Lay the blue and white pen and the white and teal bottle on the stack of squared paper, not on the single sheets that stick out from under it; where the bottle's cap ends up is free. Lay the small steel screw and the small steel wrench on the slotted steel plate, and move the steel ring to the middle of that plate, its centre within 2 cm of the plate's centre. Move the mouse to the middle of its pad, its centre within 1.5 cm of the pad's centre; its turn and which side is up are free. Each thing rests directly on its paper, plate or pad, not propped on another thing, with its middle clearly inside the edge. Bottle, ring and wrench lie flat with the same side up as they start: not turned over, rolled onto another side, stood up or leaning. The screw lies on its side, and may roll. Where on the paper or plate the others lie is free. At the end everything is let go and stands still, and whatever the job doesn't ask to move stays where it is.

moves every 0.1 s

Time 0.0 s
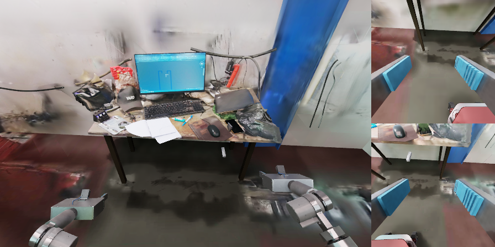C538 R591668372502565576600499498074e596630251 L399684355498567574600501501074e395633235 E500539

R486488486496498500500 L491489490495501500460 B500500501
R471478471491496499500 L484476482490503501460
R466475467490495499500e507496507 L481472480489504502482
R466475467490495500500e510494513 L481472480489504501495
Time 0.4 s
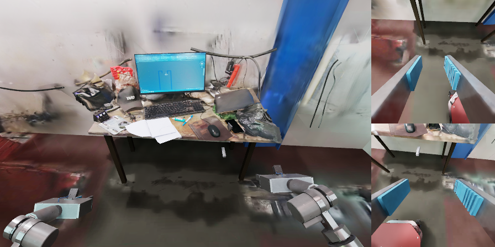C538 R581659361499574568600498504074e596630253 L392675347500577563600502498037e385630237 E500539

R468475466490496499500 L481473479489504501500
R467474467490496499500 L480472480489504501500
R467473467490495500500e496491527 L480472480489504501500
R467473467490495500500e496488531 L480472480489504502500
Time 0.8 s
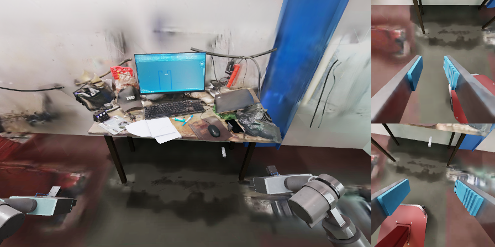C538 R568648347496583556599498510074e593626263 L384664337502587548600501493035e372624243 E500539

R469473467490495498500 L480472479489504502500
R466472467491495499500 L480472480489504501500
R466473467491496500500 L480472480489504501500
R466473467490495499500e468480530 L479471480489503501500e485481522
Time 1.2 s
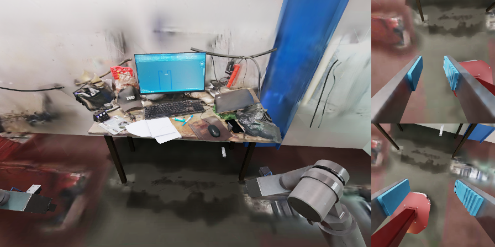C538 R555636333494590543599499516074e582621274 L375653327503595532599501488035e362616251 E500539

R466472467490495499500e467476530 L479472480489503501500e488481522
R468471467491495499500 L480472480489504501500
R481484481495497500500 L489483490494503501500
R494496495 L497494499
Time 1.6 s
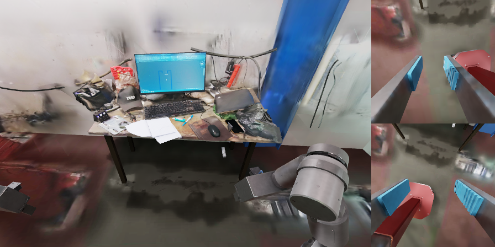C538 R544627324492594534597500522074e571613282 L369644321503598521599500485035e357610258 E500539

hold
R499500498 L501499502
L501500502
hold
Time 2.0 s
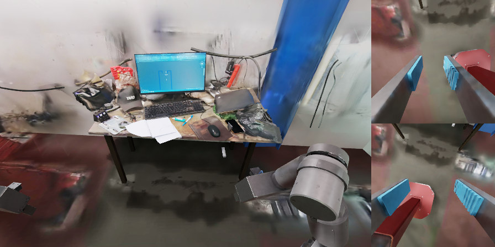C538 R544627323492594534598500522074e571613283 L369644321503598520599500484035e357610258 E500539

hold
B505500500
B510499499
B515499499
B518499499
B518498499
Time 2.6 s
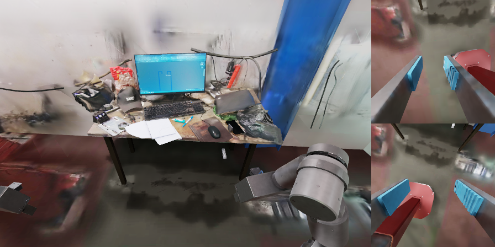C538 R548628322492594534597500522074e574614281 L372645319503598520599500485035e361610255 E500539

B518498498
B518498498
B518498498
B518498498
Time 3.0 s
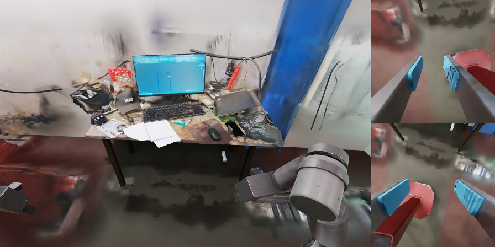C538 R550622328492594534597500522074e576608287 L375639324503598520599500485035e363604261 E500539

B518498498
B518498498
B518498498
B518498498
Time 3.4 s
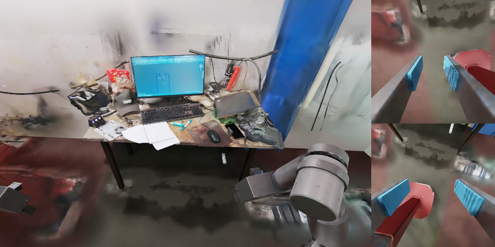C538 R548627323492594534597500523074e575613283 L373644319503598520599500485035e362610256 E500539

B518498498
B518498499
B518498498
B518498498
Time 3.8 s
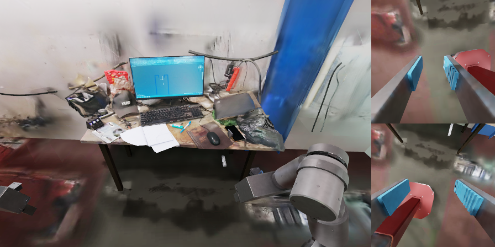C538 R552624327492594534598500522074e578610286 L376641324503598520599500485035e365607261 E500539

B518498498
B518498498
B518498498
B518498498
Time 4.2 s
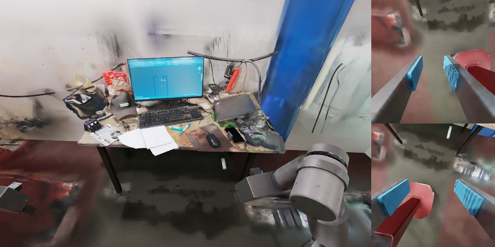C538 R548627322492594534598500522074e574613281 L373644320503598520599500484035e361609256 E500539

B518498499
B518498498
B518498498
B519498498
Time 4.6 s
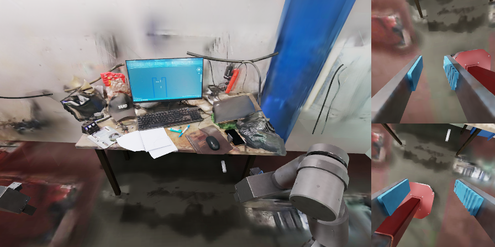C538 R548627324492594534597500522074e574613283 L373644320503598520599500485035e361609257 E500539

B519498498
B519498498
B518498498
B518498498
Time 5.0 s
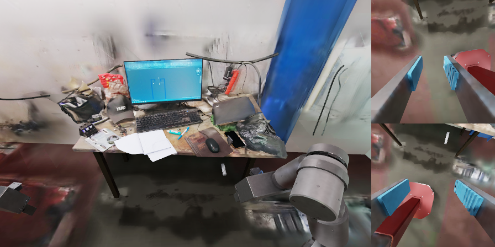C539 R549628321492594534597500522074e576614281 L374645319503598520599500485035e363610255 E500539

B518498498
B518498498
B518498499
B518498499
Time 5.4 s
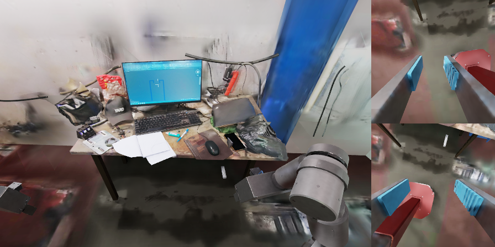C538 R548626322492594534597500523074e575613282 L373644318503598520599500485035e362609255 E500539

B518498498
B518498498
B518498498
B518498498
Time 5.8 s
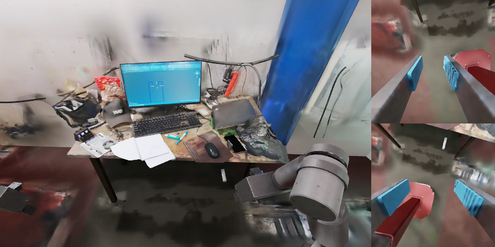C538 R550624320491594534597500523074e577610280 L374641315503598520599500486035e364607252 E500539

B518498498
B518498498
B518498498
B518498498
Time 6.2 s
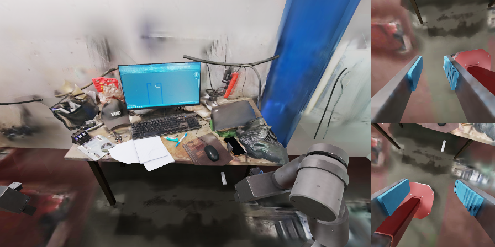C538 R549627324492594534597500523074e576613283 L374644319503598520599500485035e363610256 E500539

B518498498
B518498498
B518498498
B518498498
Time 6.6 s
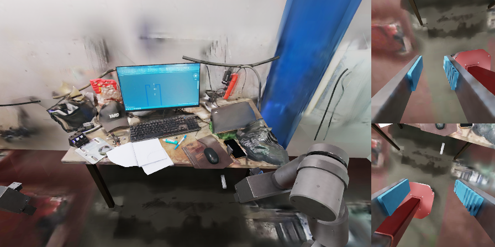C539 R552626321492594534597500523074e578613280 L376643317503598520599500485035e365609254 E500539

B518498498
B518498498
B518498499
B518498499
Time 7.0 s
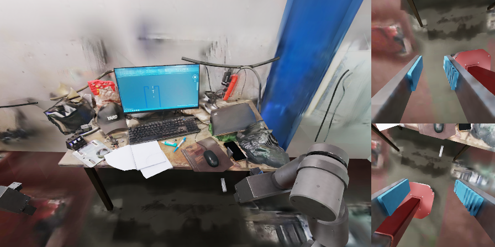C538 R548625324492594534598500522074e574611283 L372642321503598520599500484035e361607258 E500539

B518498498
B518498498
B518498498
B518498498
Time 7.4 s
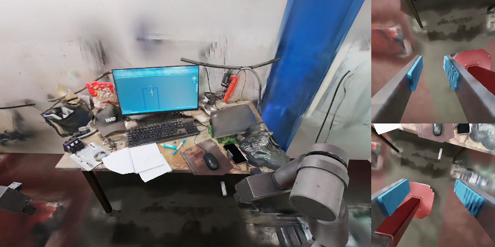C538 R546622322492594534597500523074e573608281 L371639318503598520599500485035e360604255 E500539

B518498498
B518498498
B518498498
B518498498
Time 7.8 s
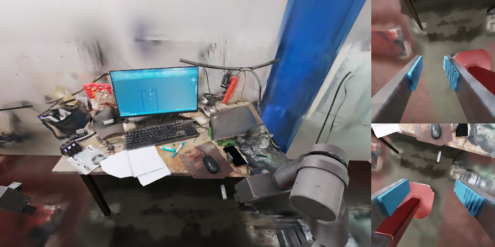C538 R549629319492594534598500521074e575615278 L374646318503598520599500484035e362611255 E500539

B518498498
B518498498
B518498498
B518498498
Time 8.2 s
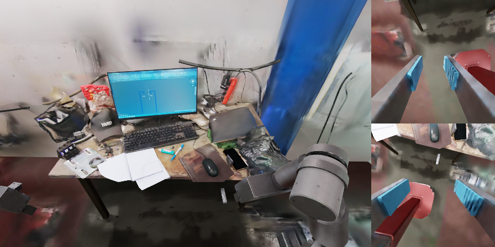C538 R548626322492594534597500523074e574612282 L372643318503598520599500485035e361608255 E500539

B518498499
B519498499
B519498498
B519498498
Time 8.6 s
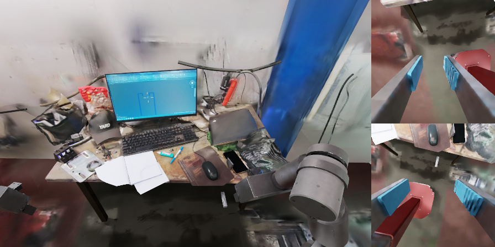C538 R550625323491594534597500524074e577611283 L375642318502598520599500486035e364608254 E500539

B518498498
B518498498
B518498498
B518498498
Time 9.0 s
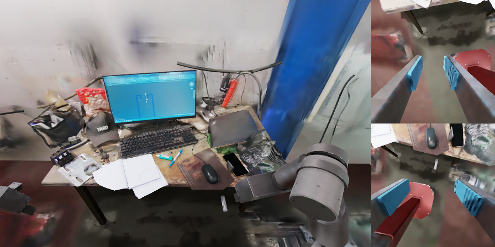C539 R550625324492594534597500522074e577611283 L375642321503598520599500485035e364608257 E500539

B518498498
B518498498
B518498498
B518498498
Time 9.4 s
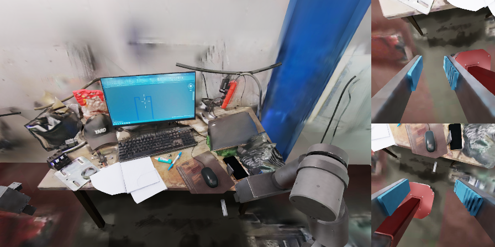C538 R545625327492594534597500522074e572611286 L370642324503598520599500485035e358607261 E500539

B518498498
B518498498
B518498498
B518498498
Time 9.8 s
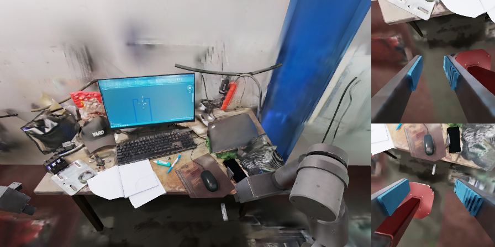C538 R546625323492594534597500523074e572611283 L370642319503598520599500485035e359608256 E500539

B518498498
B518498499
B518498499
B518498498
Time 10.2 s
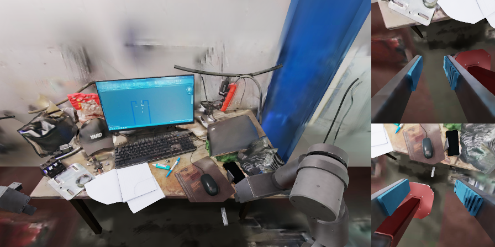C538 R546628321492594534597500523074e572614280 L370645317503598520599500485035e359610253 E500539

B518498498
B518498498
B518498498
B518498498
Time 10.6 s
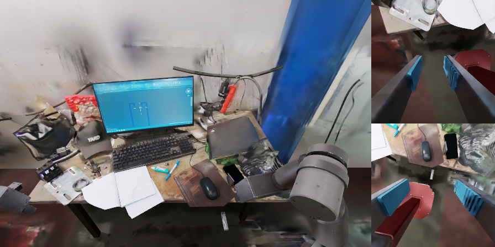C539 R549626324492594534598500522074e575612283 L374643321503598520599500485035e362609258 E500539

B518498498
B518498498
B518498498
B518498498
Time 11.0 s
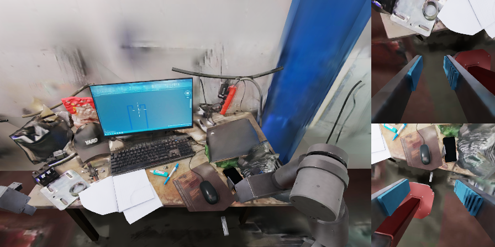C538 R548628324491594534597500524074e575614284 L373645318502598520599500486035e362611255 E500539

B519498498
B519498498
B519498498
B518498498
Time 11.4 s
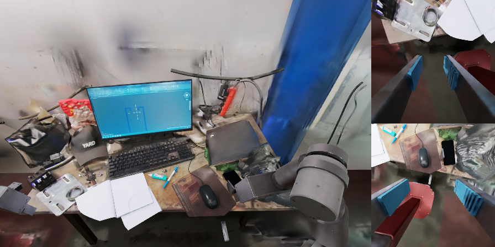C538 R549623324491594534597500524074e576609284 L374640318502598520599500486035e363606255 E500539

B518498498
B518498498
B518498498
B518498498
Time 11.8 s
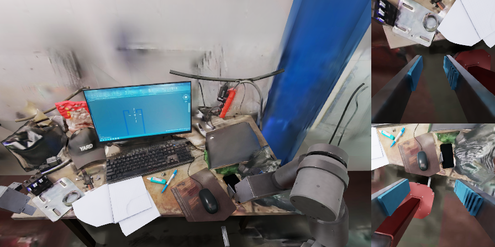C538 R551627320492594534597500522074e577613279 L375644317503598520599500485035e364610253 E500539

B518498498
B518498498
B518498498
B518498498
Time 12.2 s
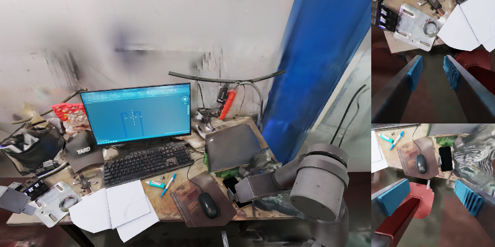C538 R549626321492594534597500523074e575612280 L374643317503598520599500485035e362609253 E500539

B518498499
B518498499
B518498498
B518498498
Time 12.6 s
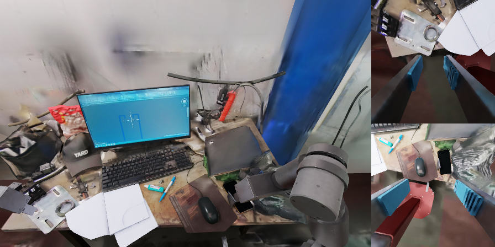C538 R549624323492594534597500523074e576610282 L374641319503598520599500485035e363606256 E500539

B518498498
B518498498
B518498498
B518498498
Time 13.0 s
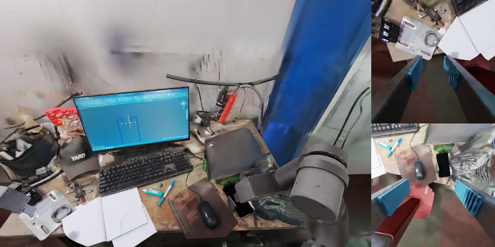C538 R548626322492594534597500522074e574612281 L372643319503598520599500485035e361609256 E500539

B518498498
B518498498
B518498498
B518498498
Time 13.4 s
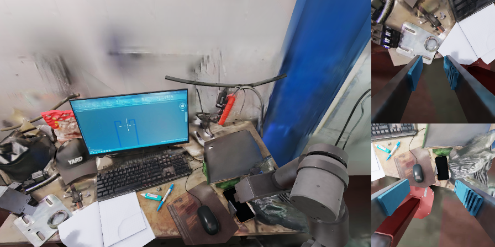C538 R548627328492594534597500523074e574613287 L373644324503598520599500485035e361609261 E500539

B519498498
B519498498
B519498498
B518498499
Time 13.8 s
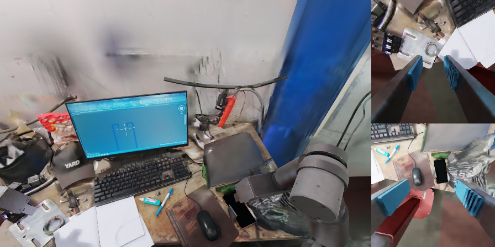C538 R548626322492594534598500521074e574612281 L373643321503598520599500483035e360608258 E500539

B518498498
B518498498
B518498498
B518498498
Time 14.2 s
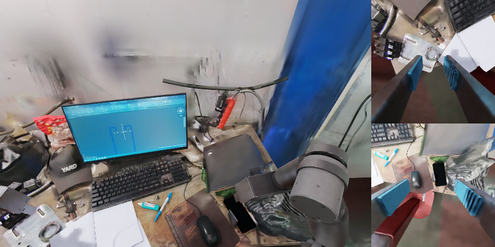C538 R547626321492594534597500523074e574612281 L372643318503598520599500485035e361609254 E500539

B518498498
B513498499
B508499500
hold
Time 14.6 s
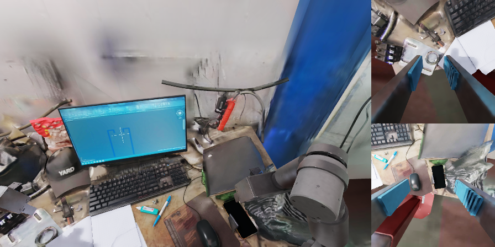C538 R550622326492594534597500523074e576608286 L374639322503598520599500485035e363605258 E501540

hold
hold
hold
E575604
E575604
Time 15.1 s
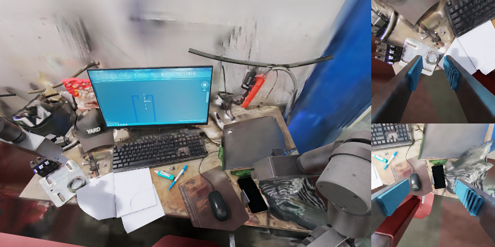C547 R563622313497594535600500508074e583608269 L389639335506598520596500471035e369605274 E509549

E532561
E503515
hold
hold
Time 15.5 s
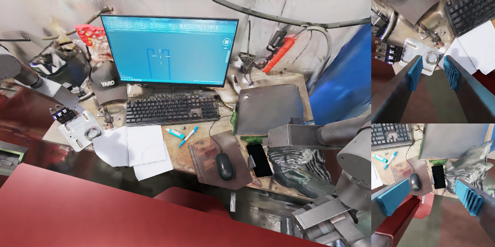C559 R571617310501594535600500496074e586603264 L401634352508598519591500460035e374600294 E515560

L501507501498495499500e503502500
L502526504494483497500e512510498
L504549504490471497500e522518496
L507564499488465500500e528521494
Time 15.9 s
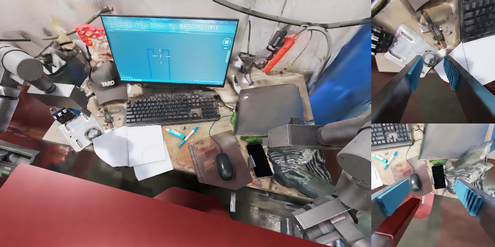C559 R571617310501594535600500496074e586603264 L402648354506599511599495491035e380604294 E515560

L508568492488467503500e530521493
L507559488490474504500e527517493
L505537490494484503500e517510495
L502514496498494501500e507504498
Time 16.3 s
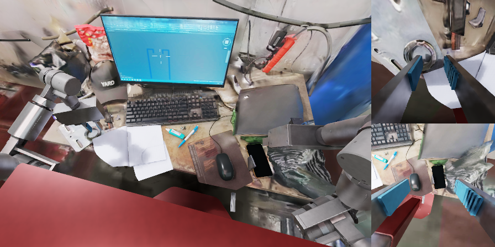C559 R571617310501594535600500496074e586603264 L405669350501600500597500524035e389610291 E515560

L500503499
hold
hold
hold
L499504499500500500492
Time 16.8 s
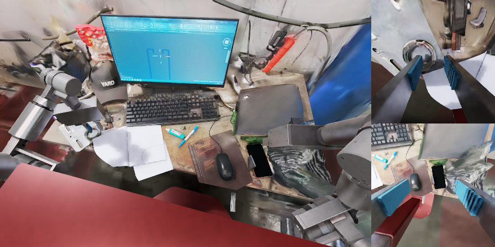C559 R571617310501594535600500496074e586603264 L405669350501600500597499524033e390611291 E515560

L499507499500500500492
L500511499
L500513499
L500513500
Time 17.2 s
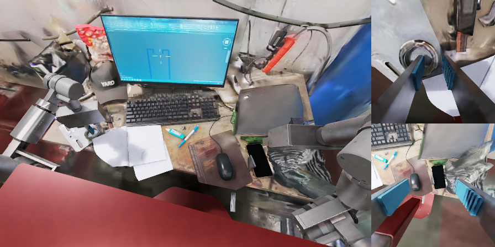C559 R571617310501594535600500496074e586603264 L404674350500600500597500525029e390611290 E515560

L500510500
L500506500
L500504500
L500502500500500500472
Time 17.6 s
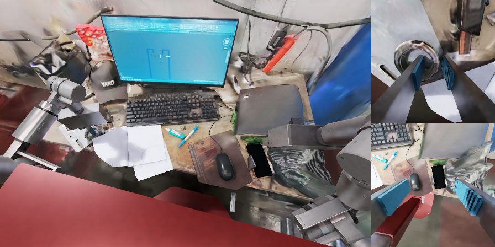C559 R571617310501594535600500496074e586603264 L404676350500600500597500525021e390612289 E515560

L500500499500500500472
L500500500500500500487
L500500500500500500487
L500500500500500500486
L500498500
L500495500
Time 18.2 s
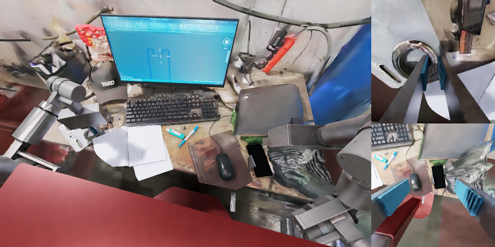C559 R571617310501594535600500496074e586603264 L404676350500600500597500524014e389611289 E515560

L486487504
L472480508
L479486507
L495496502
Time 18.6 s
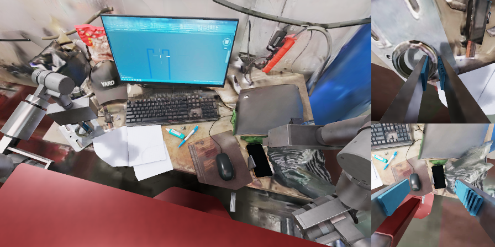C559 R571617310501594535600500496074e586603264 L397671352500600500597500525014e386609291 E515560

hold
hold
hold
L494501502
L489503504
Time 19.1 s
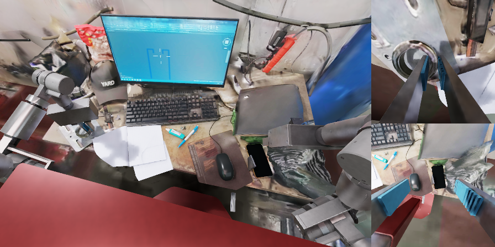C559 R571617310501594535600500496074e586603264 L396672352501600499597500524014e386609291 E515560

L487503504
L487503504
L487504504
L492502503
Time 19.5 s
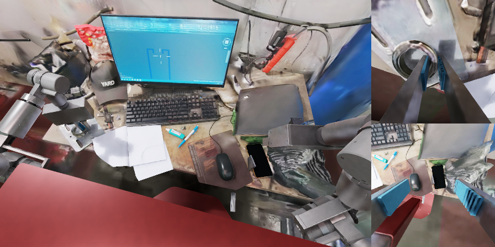C559 R571617310501594535600500496074e586603264 L391673353500600499597500524014e383608291 E515560

L497506501
L500511500
L500509500
L500505500
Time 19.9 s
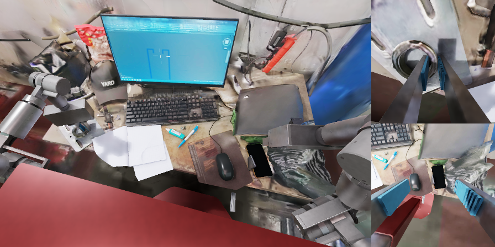C559 R571617310501594535600500496074e586603264 L390676354500600500597500525014e383608291 E515560

L500502500500500500514
L500500500500500500508
hold
hold
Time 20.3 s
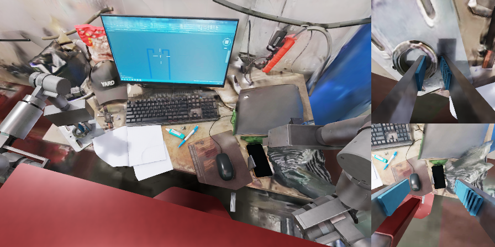C559 R571617310501594535600500496074e586603264 L390676354501600500597500525023e383608291 E515560

hold
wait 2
L500484500
L500468500
L512462508500509500521
